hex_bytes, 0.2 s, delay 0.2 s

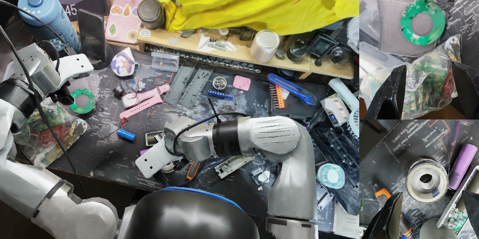R -28 672 86, -19 97 -13, -60 -1 80, 60. L -284 617 232, -9 100 1, 56 6 -82, 44. Camera 737, 0 96 26, 100 0 0

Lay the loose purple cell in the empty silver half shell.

8168027DF8088057F643F80080080080080080075F
